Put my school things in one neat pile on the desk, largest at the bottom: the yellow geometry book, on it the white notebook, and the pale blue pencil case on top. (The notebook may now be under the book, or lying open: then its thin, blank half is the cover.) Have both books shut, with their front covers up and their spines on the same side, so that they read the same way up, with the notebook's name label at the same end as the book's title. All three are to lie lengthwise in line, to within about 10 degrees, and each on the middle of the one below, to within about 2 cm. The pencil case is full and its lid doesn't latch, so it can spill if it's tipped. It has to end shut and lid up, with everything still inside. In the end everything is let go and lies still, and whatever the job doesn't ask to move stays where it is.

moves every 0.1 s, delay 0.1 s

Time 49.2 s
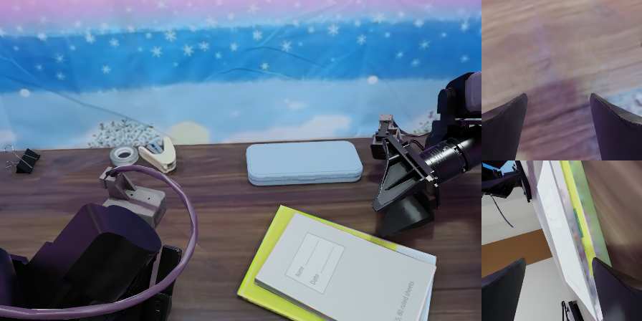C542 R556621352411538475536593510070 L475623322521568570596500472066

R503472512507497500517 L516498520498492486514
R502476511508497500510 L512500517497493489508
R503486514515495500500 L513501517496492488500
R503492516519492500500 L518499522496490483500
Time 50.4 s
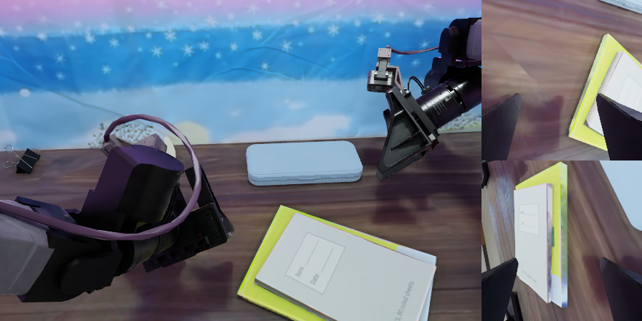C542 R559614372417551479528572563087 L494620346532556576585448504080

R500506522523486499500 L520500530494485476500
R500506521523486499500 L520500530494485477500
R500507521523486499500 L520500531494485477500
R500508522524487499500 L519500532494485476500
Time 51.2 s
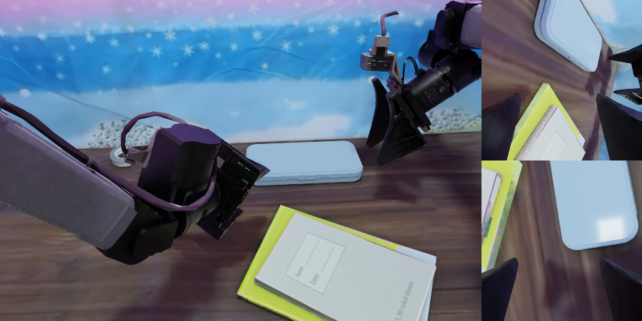C542 R562618388421561488509531595087 L510617366535545582546416527080

R498507515516490499500 L509502524496487484500
R497505509510493500500 L503503517497490489500
R496505508509494500500 L501505514497491491500
R496506508508495500500 L500505514498492492500
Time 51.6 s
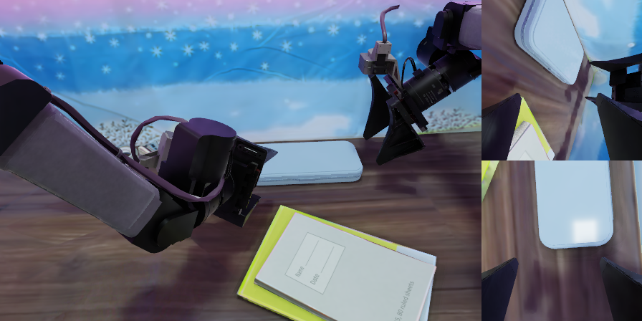C542 R562620393423563491501515599087 L514616372534542584530410533080

R496506508507495500500 L501505514498493493500
R496507505506495500500 L500506513498493494500
R496507505506496500500 L500506512498493495500
R496505505506496500500 L500506512499493495500
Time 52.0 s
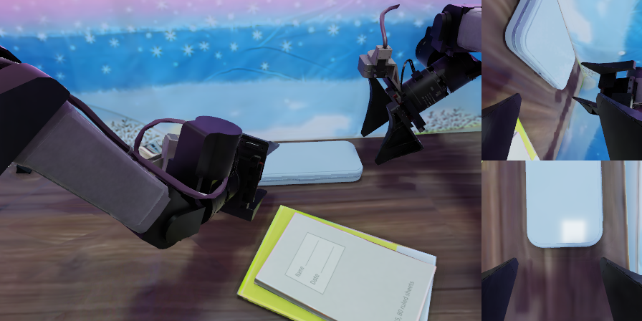C542 R562621396423563493497507600087 L516615375533541585521409536080

R496506502504496500500 L500506512499494495500
R496506500502497500500 L499507509499495497500
R496506500 L498508506499496498500
R496505498 L497507505499497499500
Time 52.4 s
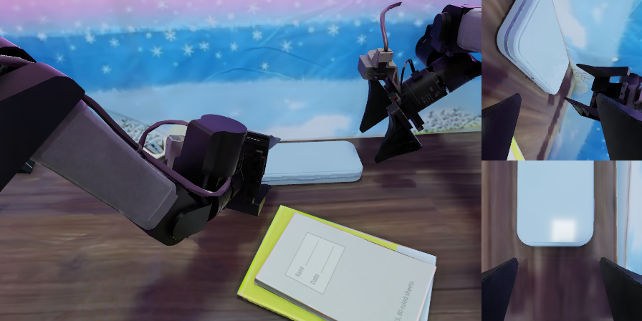C542 R562622398423564495494501600087 L517615378532540586515408537080

R496505498 L496508504499497500500
R496503498 L496508504
R496503498 L496508503
R496503498 L496507503
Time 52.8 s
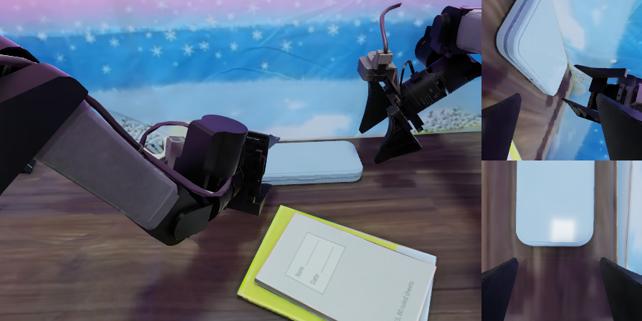C542 R562622398423564495494500600087 L517616378531540586514408537080

R497503498 L497503503
R498503498 L498501502
R499502498
R500502498
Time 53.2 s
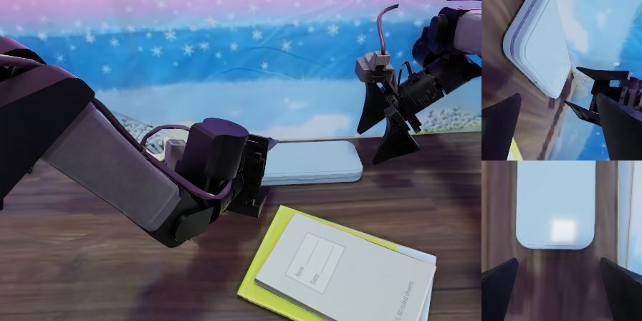C542 R562623398423564494493500600087 L516617379530540587514408538080

R500501498
hold
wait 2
R499507498 L501507500
R498514497 L501513501
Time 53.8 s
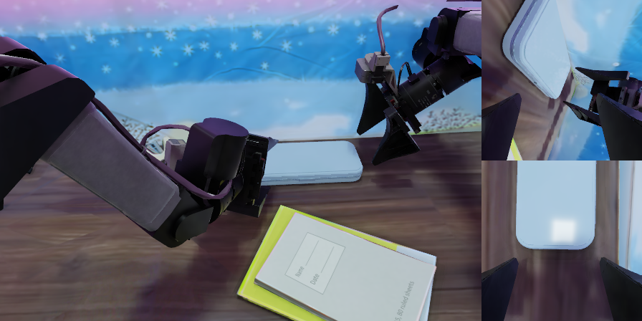C542 R562624398423564494493501600087 L516617379530540587513408538080

R498516496499501500500 L500519500
R497511497 L499518500
R498505498 L499515499
R498498500 L499510498
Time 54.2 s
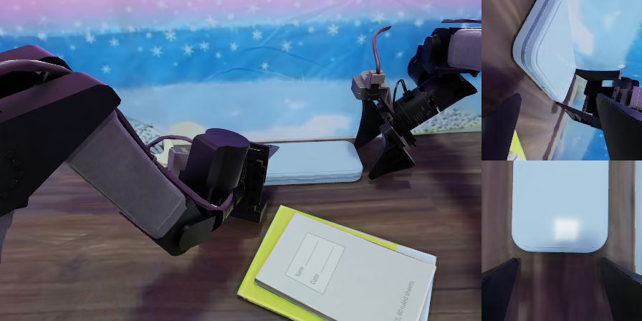C542 R561631396423563493493502600087 L517621379530539587513408537080

R499499499500502499500 L498509498
R500502497 L498509498
R501505496499502497500 L498511498
R501507495498502496500 L498514498
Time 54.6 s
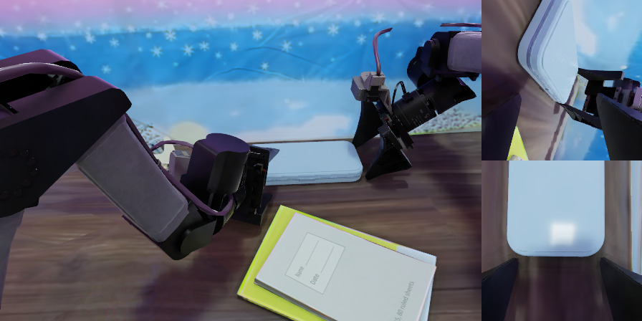C542 R560631397421562495494500600087 L517623380530539587513408537080

R501509494497502496500 L498512498
R502509494497501496500 L498509498
R502508495497500495500 L497509497
R502508495497500495500 L497509497
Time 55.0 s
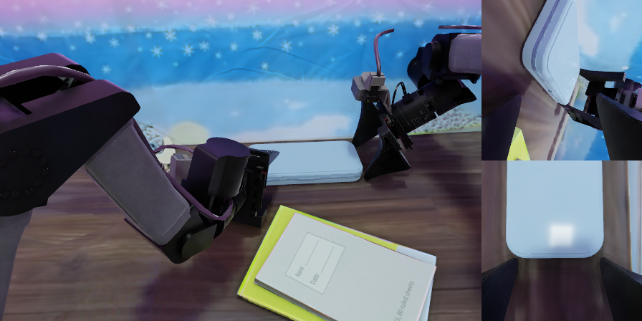C542 R560631397421561497495499600087 L517624380530538587512408536080

R503508495497500495500 L497509497
R503508495497500495500 L497509497
R502508495497500495500 L497509497
R502508495498500496500 L497508497
R502508495498500496500 L497508497
R502508495497500496500 L497508497
R502508495497500496500 L497508497
R502507496498500496500 L497508497
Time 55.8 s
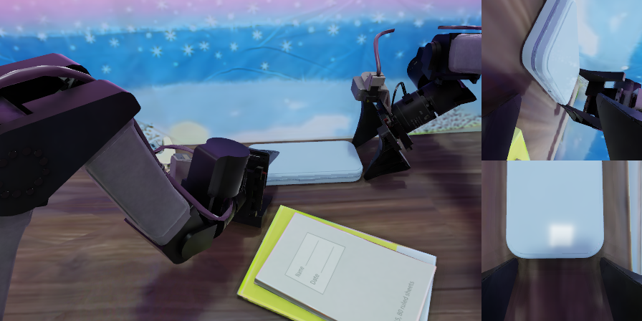C542 R560631397421561497496499600087 L517624380530538587512407536080

R502508496498500496500 L497508497
R502508495497500496500 L497508497
R502508495497500496500 L497507497
R502507495498500496500 L497507497
R502508495498500496500 L498507498
R502508495497500496500 L498507498
R502508495497499496500 L498507498
R502507496498499496500 L498506498
R502507497498499496500 L498506498
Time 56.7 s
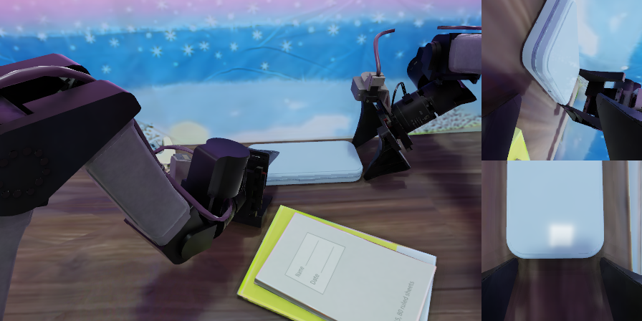C542 R560631397421561497496499600087 L517624380530538587511407536079

R502507497498499496500 L498506498
R502507497499499496500 L498505498
R502507498499500496500 L498505498
R502507497498500496500 L498505498
R502508495497500496500 L498505498
R502507496498500496500 L498505498
R502508496498500496500 L498505498
R502508496497500496500 L498505498
R502507496497500496500 L498505498
R502508496498500496500 L498505498
R502507497498500496500 L498505498
R502508496497500496500 L498505498
R501501496498500496500 L499501498
R500495497498499496500 L498498498
R497494497498499496500 L499498499
R495494499499500497500 L499497499
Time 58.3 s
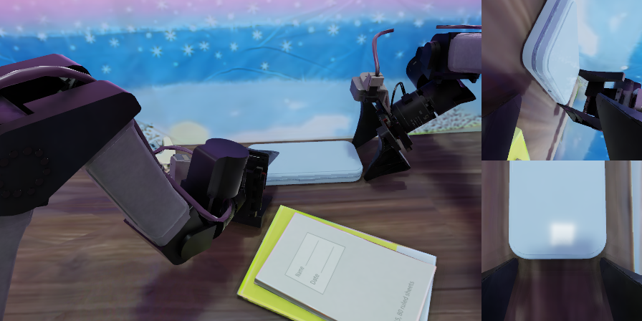C542 R559631396422562495495501600087 L517624380531538587511407536079

R494495502 L499497499
R493495502 L499498499
R494496501 L499497499
R493496500 L499498499
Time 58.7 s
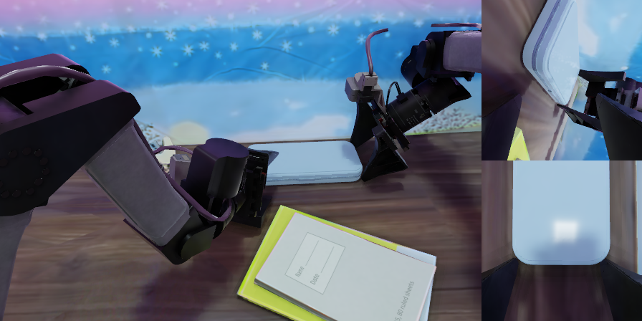C542 R558631396423564495494502600087 L517624380530538587511407536079

R492496500 L499497499
R493496499 L499497499
R496495499 L499498499
R497495498 L499498499
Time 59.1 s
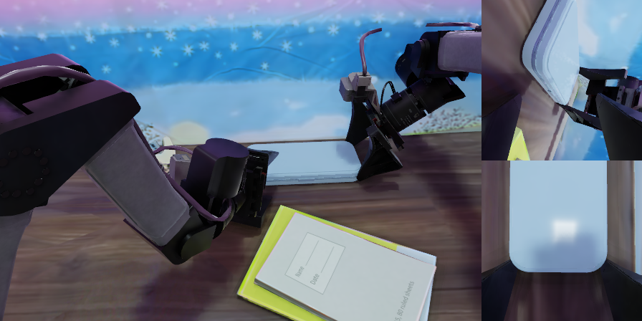C542 R556631396423564495495502600087 L517624380530538587511407536079

R498495498 L499497499
R498495498 L499497499
R498496498500500500491 L499497499
R498495498500500500491 L499497499
R498496499500500500492 L499497499
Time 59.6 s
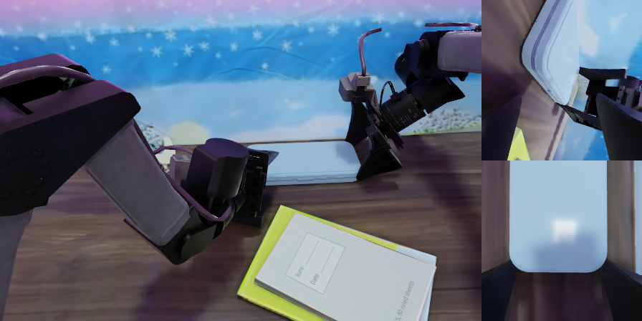C542 R556631396424564495495502600087 L517624380530538587511407536079

R499496500 L499498499
R499496500 L499497499
R500496501 L499497499
R500496501 L499497499
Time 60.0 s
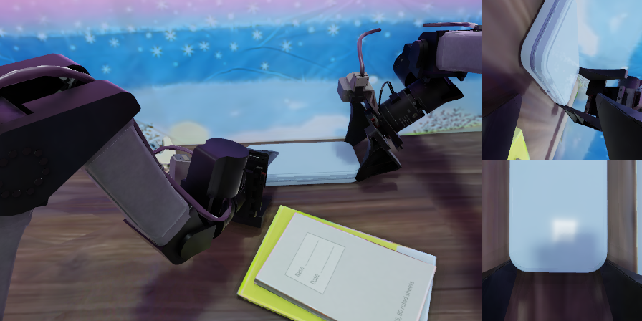C542 R555631396424565495495502600087 L517624380530538587511407536079

R500496502 L499497499
R500496502 L499498499
R500496502 L499497499
R500497502 L499497499
R500496502 L499497499
R500497502 L499497499
R500497502 L499497499
R500497502 L499498499
R500497501 L499498499
R500497501 L499497499
R500497501 L499498498
R500497501 L499498499
R500497501 L499497499
R493496498501503500490 L499497499
R486496495501505500490 L499498499
R480495491499507500490 L499497499
R477496489498508501490 L499498499
R478496488497509501490 L499497499
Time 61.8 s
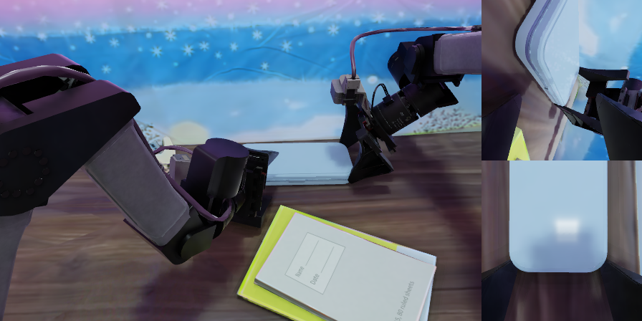C542 R551631394424565500499499600086 L517624380530538587511407536079

R481496488497509501490 L499497499
R487496492496507501490 L499497499
R489495494497506501490 L499497499
R490496497499506501490 L499497499
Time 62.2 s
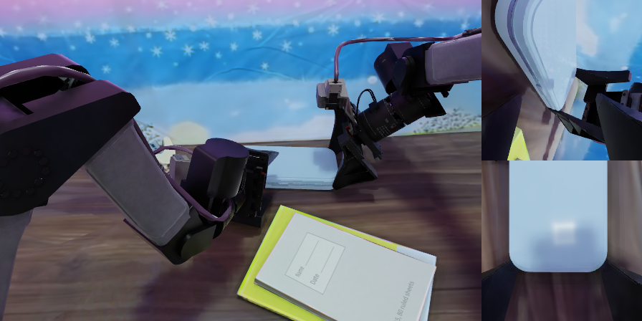C542 R545631391425566504507501600086 L517624380530538587511407536079

R490495496499506501490 L499498499
R490495496499505501490 L499497499
R494495498499503501490 L499498499
R497495500496502502490 L499497499
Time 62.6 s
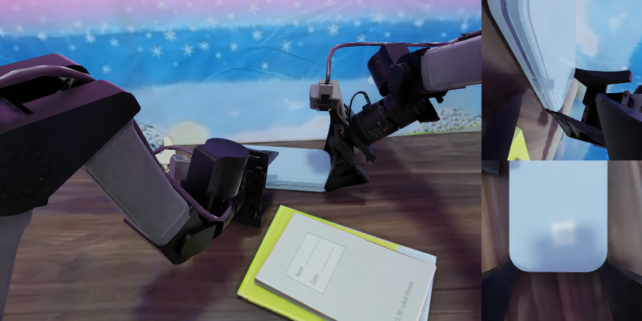C542 R542631389425566507512502599086 L517624380530538587511407536079

R499493502493501503490 L499498499
R499491505492501503490 L499498499
R498493512492500504490 L499497499
R497499513491500505490 L499498499
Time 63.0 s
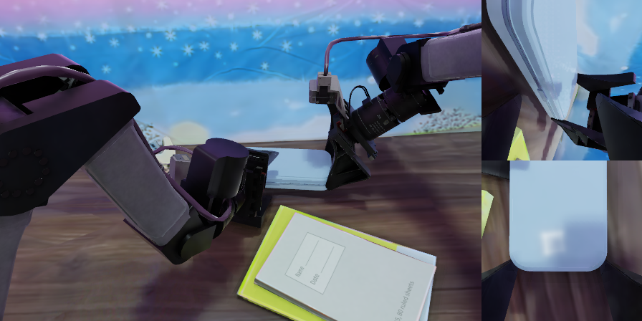C542 R542627387426568503513510599086 L517624380530538587511407536079

R497503512490500506490 L499497499
R498505510494500506490 L499497499
R499507509497500505490 L499497499
R500507508499500505490 L499497499
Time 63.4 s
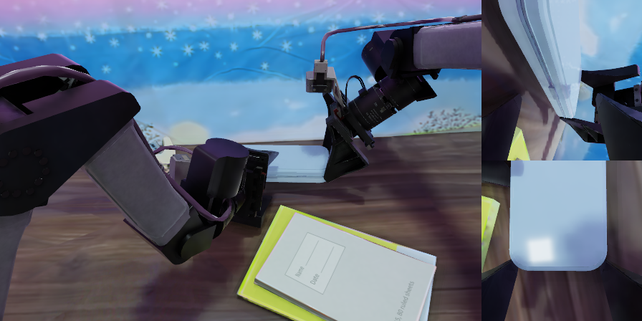C542 R541626388426567497513519597085 L517624380530538587511407536079

R500507508499500505490 L499498499
R500507507499500505504 L499497499
R500507508499500505500 L499497499
R501506506499500503490 L499498499
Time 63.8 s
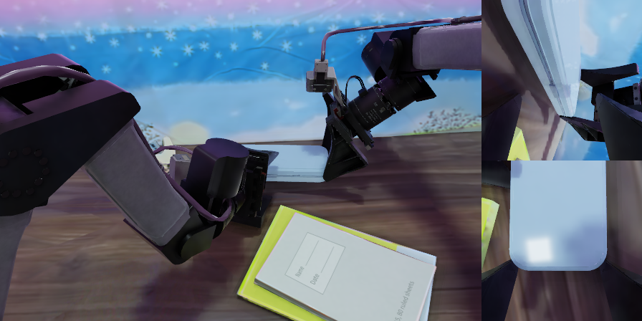C542 R541626389424565496513520597085 L517624380530538587511407536079

R501504504 L499498499
R501502502 L499497499
R501501501500500500504 L499497498
L499497499
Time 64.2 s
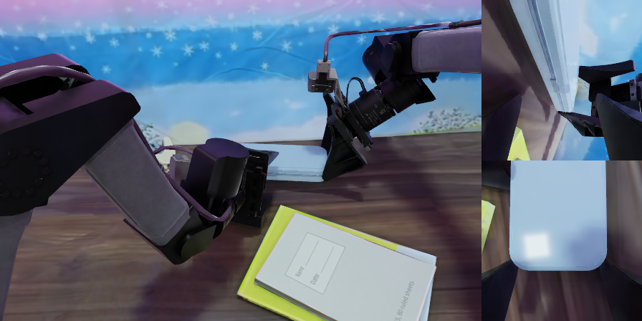C542 R541627390423563496512521597085 L517624380530538587511407536079

R501501500500501500490 L499497499
L499498499
R501501500500501499504 L499497499
L499497499
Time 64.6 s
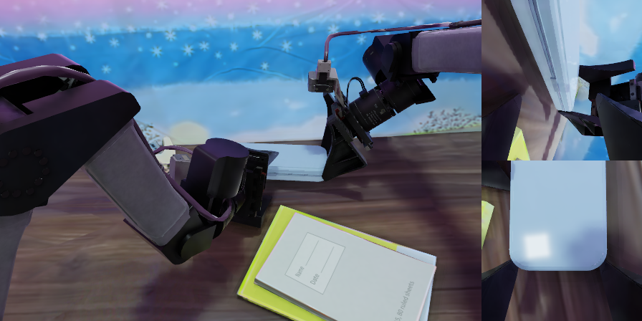C542 R541627390423563496512521597085 L517624380530538587511407536079

R501501499500500499490 L499497499
L500498504
R501501498500500499504 L502498510
L503498515
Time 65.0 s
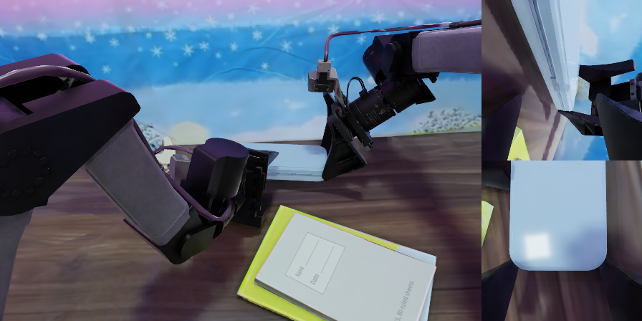C542 R541627390423563496512521597085 L517624380531538587511408537079

R501501498499500499490 L504498519
R501501498 L505499520
R501500498499500499504 L505499520
R501500498 L506500520
